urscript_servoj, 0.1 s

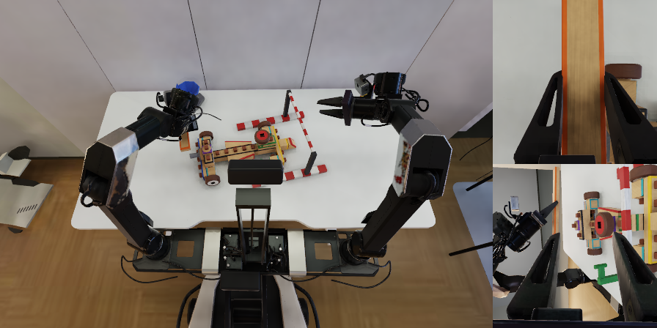R joints -3 103 -77 23 63 37, 366 -204 224, 35 87 -35, -1 -37 -93, 43. L joints -24 99 -73 31 22 -31, 356 244 140, 60 15 -78, 24 -97 0, 31. Camera -173 1 859, 47 3 -88, 3 -100 -2
servoj([-0.0595, 1.7991, -1.3435, 0.3953, 1.1075, 0.6468]) # right
rq_move(141) # right
servoj([-0.4236, 1.7198, -1.2687, 0.5457, 0.3914, -0.5424]) # left
rq_move(172) # left

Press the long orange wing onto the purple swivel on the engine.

servoj([-0.7174, 1.6771, -1.1999, 0.5803, 0.5803, -0.7789]) # left
rq_move(255) # left
